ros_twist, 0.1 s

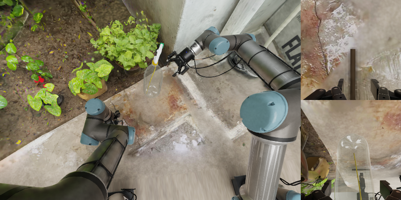R 708 11 198, -35 74 -57, -91 -42 1, 87. L 458 393 44, 0 0 -100, -42 91 0, 53. Camera 270 194 885, 35 -7 -94, -10 -99 4

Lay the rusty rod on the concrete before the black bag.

right_twist: {linear: {x: 0.000, y: 0.000, z: 0.000}, angular: {x: 0.00, y: 0.00, z: 0.00}}
right_gripper: {position: 0.087}
left_twist: {linear: {x: 0.001, y: 0.002, z: -0.037}, angular: {x: 0.00, y: 0.00, z: 0.00}}
left_gripper: {position: 0.014}
